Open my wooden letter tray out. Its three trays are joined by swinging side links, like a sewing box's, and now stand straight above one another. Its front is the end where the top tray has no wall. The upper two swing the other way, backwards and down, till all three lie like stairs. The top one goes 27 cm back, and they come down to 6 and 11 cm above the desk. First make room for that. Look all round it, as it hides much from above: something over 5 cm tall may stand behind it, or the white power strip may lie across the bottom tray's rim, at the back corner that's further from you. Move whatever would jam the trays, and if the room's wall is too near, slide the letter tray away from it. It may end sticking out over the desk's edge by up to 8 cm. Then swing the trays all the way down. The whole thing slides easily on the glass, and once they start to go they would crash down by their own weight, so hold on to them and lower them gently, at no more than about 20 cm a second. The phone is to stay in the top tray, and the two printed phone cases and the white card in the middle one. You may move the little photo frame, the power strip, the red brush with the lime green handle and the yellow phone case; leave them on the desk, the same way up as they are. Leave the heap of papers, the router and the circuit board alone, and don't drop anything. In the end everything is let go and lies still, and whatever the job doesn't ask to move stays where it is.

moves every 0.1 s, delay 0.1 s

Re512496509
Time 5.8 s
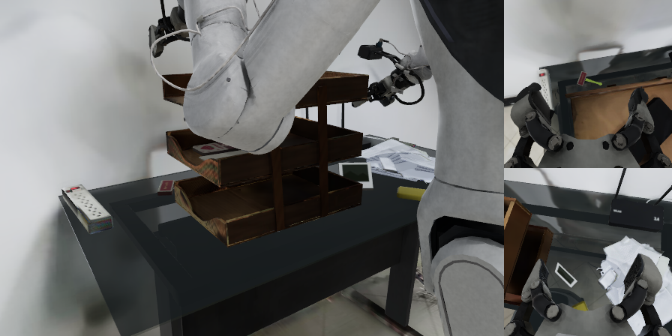C519 R572548521446559560573498568121e655541429 L457510473466558574590499543120e493523368

Re523491517
Re527488521
Re526486522
Re525484523
Re523483523
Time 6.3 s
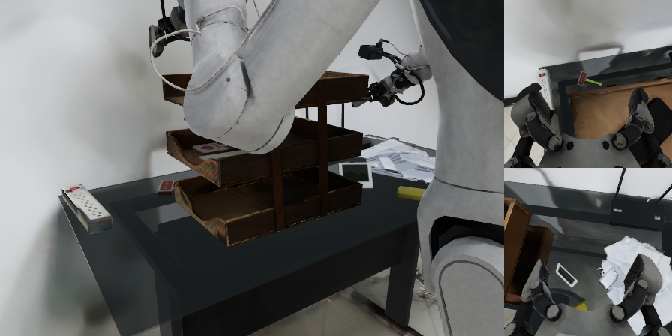C519 R572548521446559560574499568121e665536437 L457510473466558574590499543120e493523368

Re522481523
Re520480524
Re519478524
Re517477524
Re515476524
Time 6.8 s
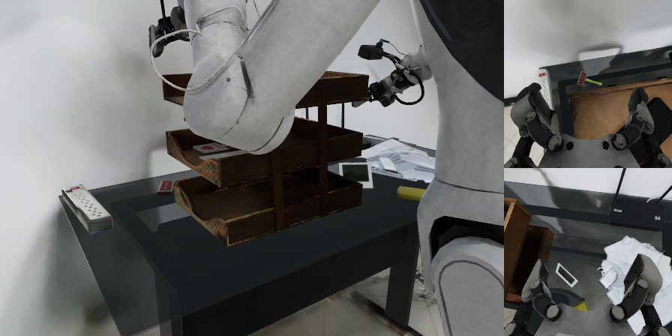C519 R572548520446559560574499568121e675526449 L457510473466558574590499543120e493523368

Re513474523
Re512473523
Re510472523
Re508471522
Re506470522
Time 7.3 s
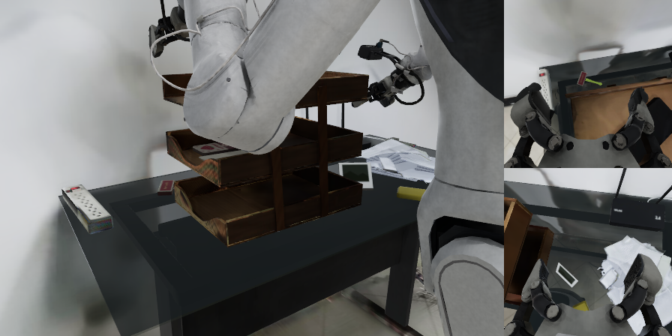C519 R571548520446559559573499568121e681513460 L457510473466558574590499543120e493523368

Re504470521
R501499502e502469521
R500498502e500468520
R501498502e498468519
R501497503e496468518
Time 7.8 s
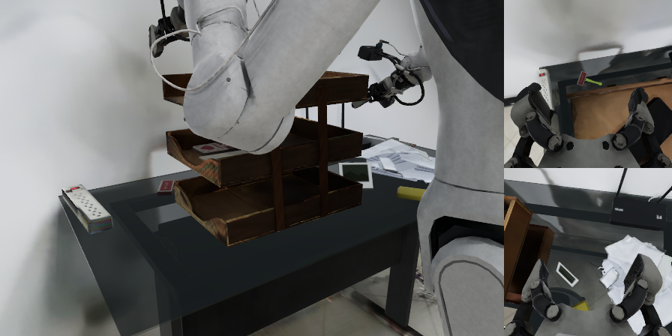C519 R571549520446560559573499568121e683497471 L457510473466558574590499543120e493523368

R501497503e494467517
R500495504e492467517
R500495504e491467516
R500494505e489467514
R499495504e487467514
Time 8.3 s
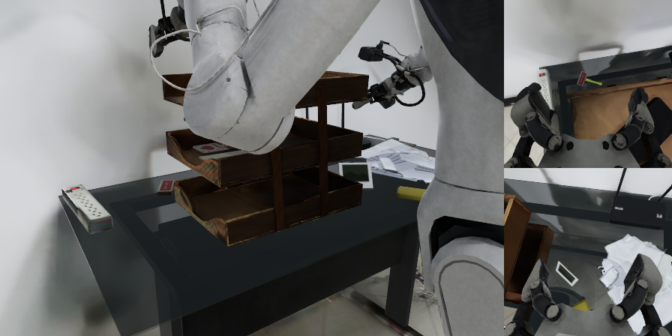C519 R572549520446560559573499568121e679481479 L457510473466558574590499543120e493523368

R499495504e485467513
R499495503e483467511
R499496503e482468510
R499497502e480469508
R500498502e479470507
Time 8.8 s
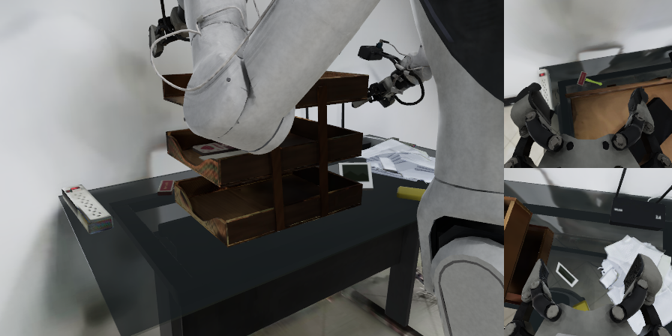C519 R572548520446559559573499568121e672466485 L457510473466558574590499543120e493523368

R500498502e485479504
R500498502
hold
hold
hold
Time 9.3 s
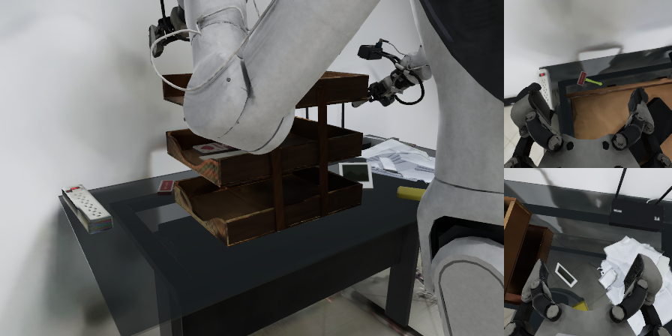C519 R572548520446559560573498568121e666459487 L457510473466558574590499543120e493523368

R500502499498502499500
R499504497496503499500
R497509492493506497500
R497514489490509495500
R494516486488509495500
R495517487487510495500
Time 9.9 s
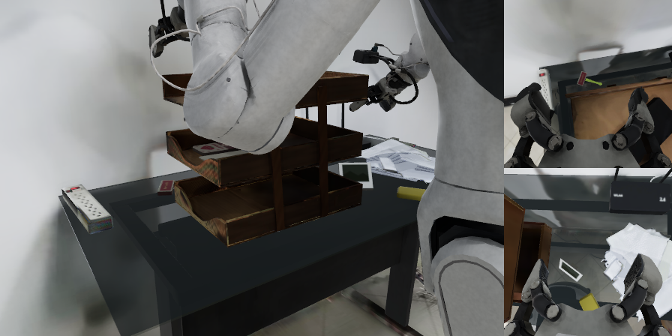C519 R571552517456569557580502559121e661460489 L457510473466558574590499543120e493523368

R495517487487510495500e474497507
R494516486487510496500e472494507
R494514488489510495500
R495515489488510495500
R494516487487510495500
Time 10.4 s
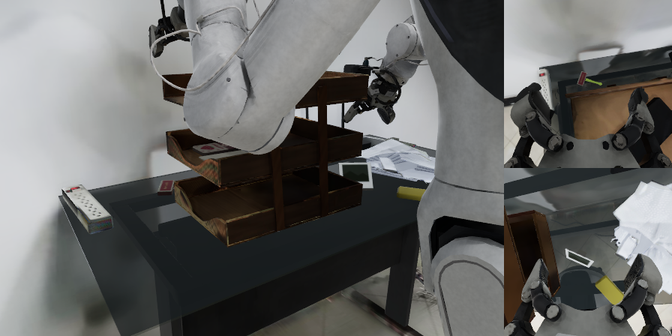C519 R570561511473585546591506541121e649460492 L457510473466558574590499543120e493523368

R495516487487510495500e470494503
R494516486488510495500e467490501
R497514490489510494500
R496515490489510495500
R496515489489509496500e475497499
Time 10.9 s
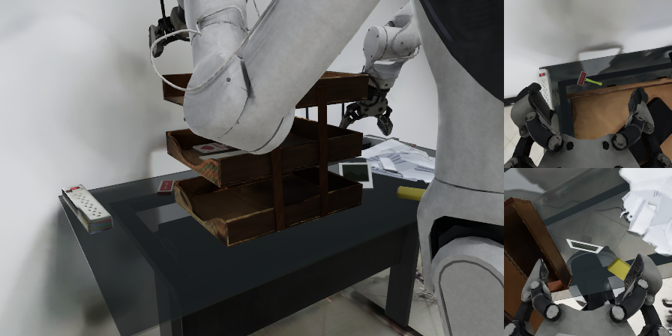C519 R568569504489595529598505521121e637460493 L457510473466558574590499543120e493523368

R497511491492506497500e476491497
R499506497495505497495
R499506497495505498495
R499507495495504498500e482494496
R499507494495503498500e479490495
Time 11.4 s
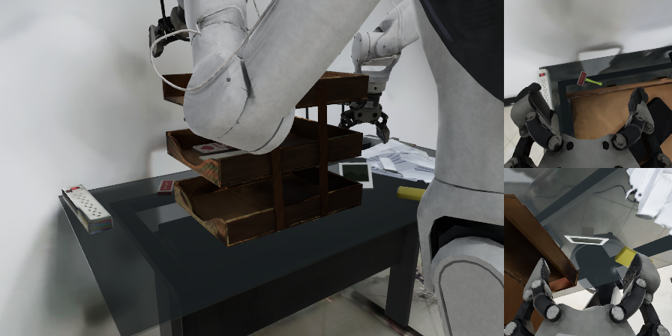C519 R567574500496599516600503509117e629459493 L457510473466558574590499543120e493523368

R500504499497502497500
R499504498497503498500
R499506495496504498500
R500505495497502499500e486494495
R499502498e488491495
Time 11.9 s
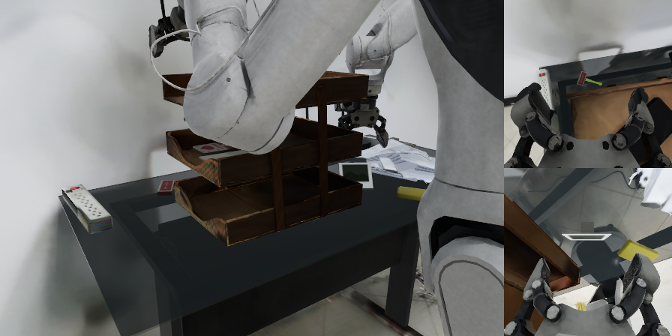C519 R566576498500600509600500503117e622457491 L457510473466558574590499543120e493523368

R501499502
hold
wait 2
R500506500
R500512500
R501522498
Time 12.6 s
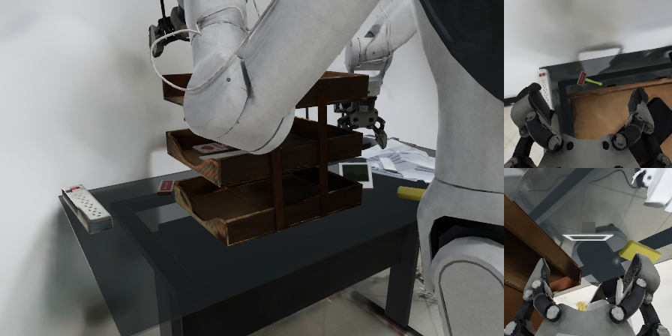C519 R566578498500600509600500503117e619456490 L457510473466558574590499543120e493523368

R501529498e484516498
R502532498e483518498
R502530498
R502520498
R502514498
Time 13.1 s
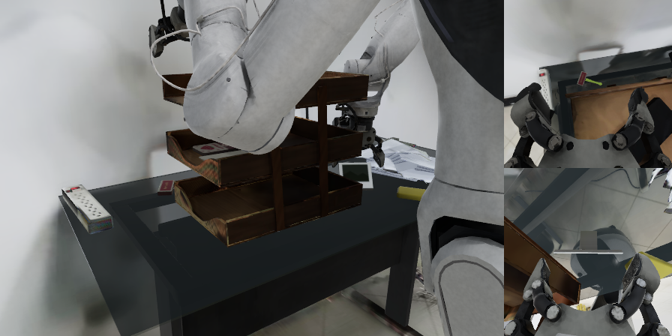C519 R565590498500600509600500503117e613464490 L457510473466558574590499543120e493523368

R500514499
R501511498499500499460
R501505497499500499460
R501501499500500500471
R501501498500500500479
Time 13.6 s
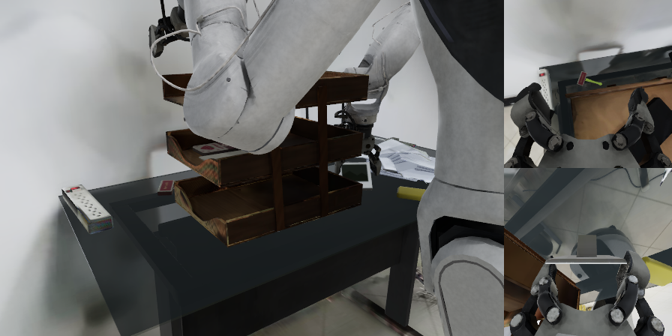C519 R565594498500600509600500503097e612467490 L457510473466558574590499543120e493523368

R501501498500500500479
R501501498500500500479
R503494498
R504486497
R504482498500500500482
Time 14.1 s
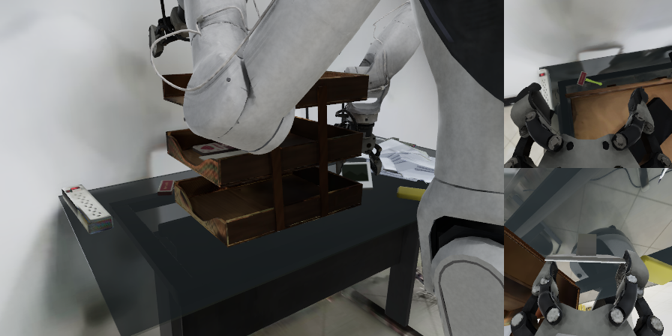C519 R566593497500600509600500503089e613466490 L457510473466558574590499543120e493523368

R503481498500500500491
R501488499
R499495500
R500500500
hold
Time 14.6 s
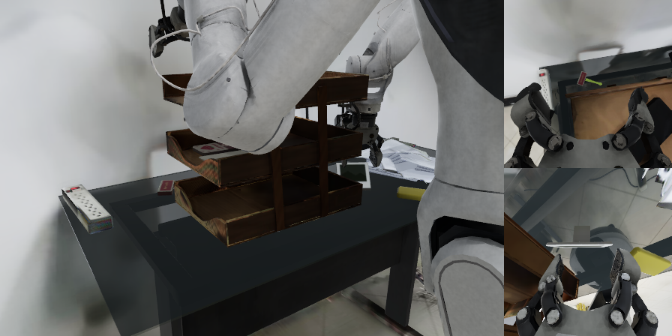C519 R567587497500600509600500503076e615461490 L457510473466558574590499543120e493523368

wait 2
R498500500500500500518
R497500500500500500518
R495502500500500500527
R493503499499500500518
R494510500499500500514
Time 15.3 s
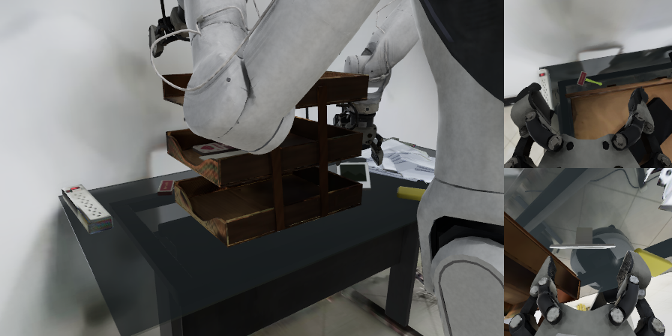C519 R565587497500600509600500503103e614462490 L457510473466558574590499543120e493523368

R497516502500500500506
R500521502
R501524502e489517497
R501521502
R502516501
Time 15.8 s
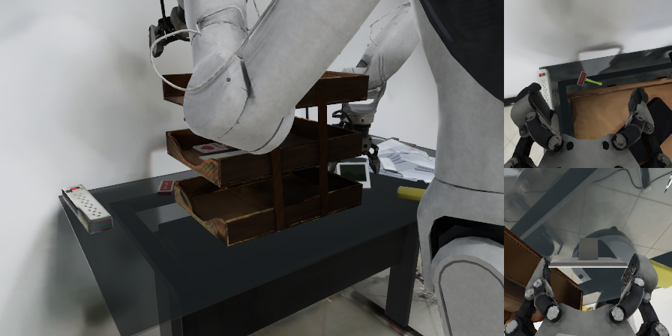C519 R564595499499600509600500503112e611468489 L457510473466558574590499543120e493523368

R501508500500500499460
R501503499499500499460
R501502498499500500463
R502502498500500500463
R502502498500500500463
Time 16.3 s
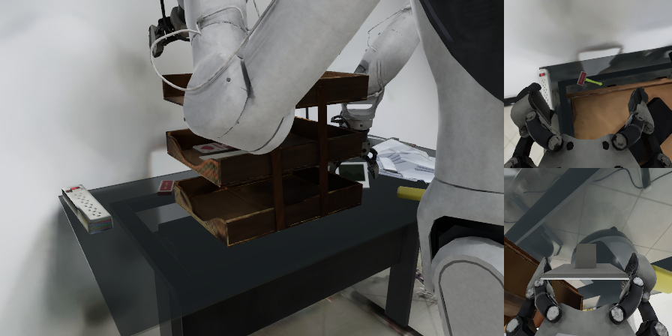C519 R563598500500600509600500503110e609470489 L457510473466558574590499543120e493523368

R504495498
R506488497
R505482499
R505481500
R503489500
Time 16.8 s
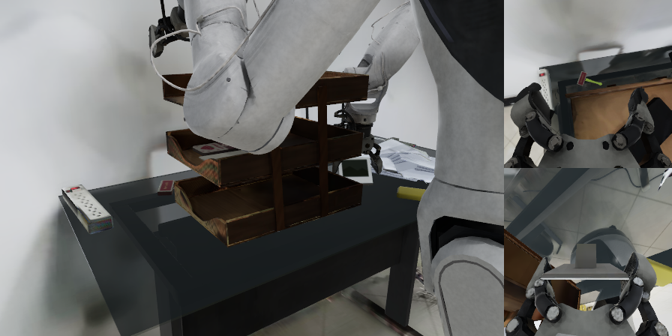C519 R565593499500600508600500503110e611466490 L457510473466558574590499543120e493523368

R501496501
hold
hold
R505500492500497499490
R508500484500494499490
R512501474500490500490
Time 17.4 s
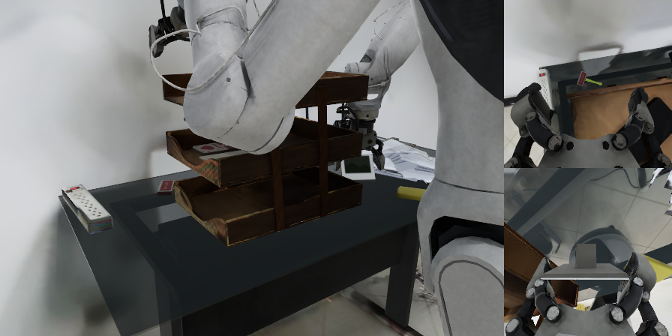C519 R567591497500600509600499506110e613464490 L457510473466558574590499543120e493523368

R515501470500488500490
R513501475499491500490
R513500476500491500490
R515500472500489500490
R513501474499491500490
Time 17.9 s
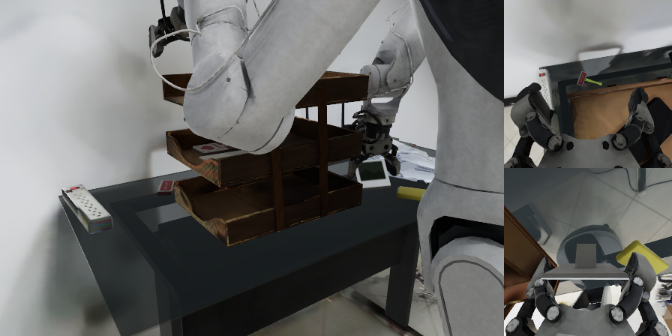C519 R573592484498600509597500524110e614461490 L457510473466558574590499543120e493523368

R512501476500491500490
R513500473500489500490
R513501474499491499490
R510502479500493500490
R508504482500494500490e500507501
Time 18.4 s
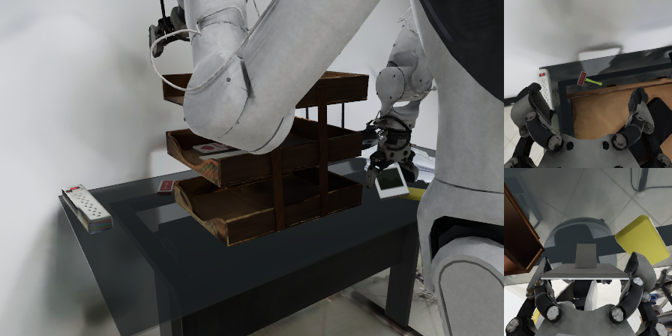C519 R579592472497600508592500539110e613460489 L457510473466558574590499543120e493523368

R510505480499494499490e500508501
R506503487499497500490
R503505491
R502508493
R502508493
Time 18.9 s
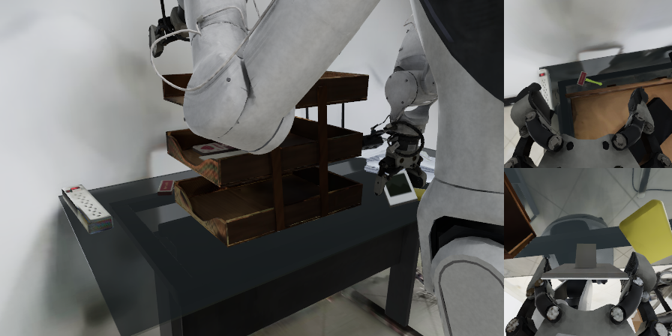C519 R582594466496600508589500545109e613463490 L457510473466558574590499543120e493523368

R501507494
R501505496
R501505495
R501506495
R501506495
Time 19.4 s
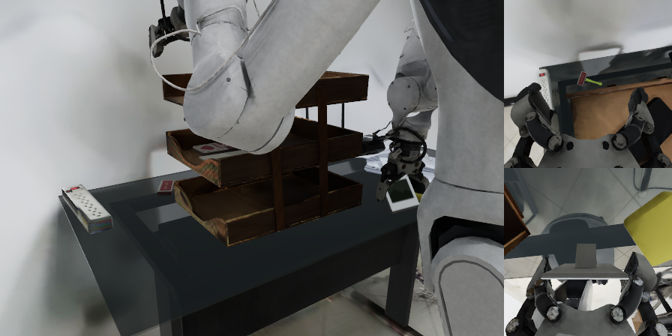C519 R582597464496600508589500545109e612466490 L457510473466558574590499543120e493523368

R501504497500499500514
R500502498500499500512
R500501499500500500510
hold
hold
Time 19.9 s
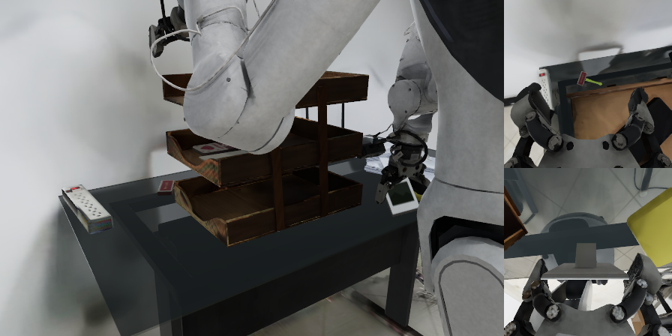C519 R582598463496600508589500545119e611466490 L457510473466558574590499543120e493523368

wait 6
R500494499
R501487499
R500471500
R499459501
R495451505501499501488
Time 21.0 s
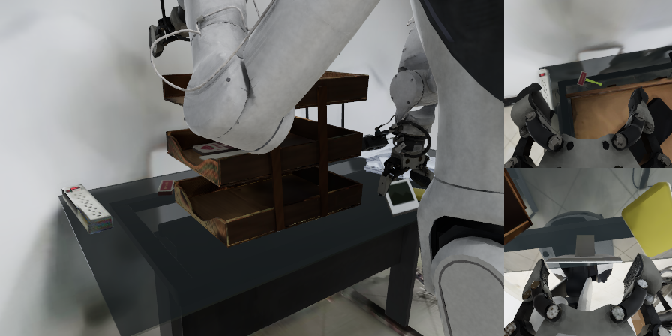C519 R583591462497600508589499545119e614461489 L457510473466558574590499543120e493523368

R493449509502499502488
R488447516504498503465
R486447520504497503472
R482447524505497503460
R482447525505497503472
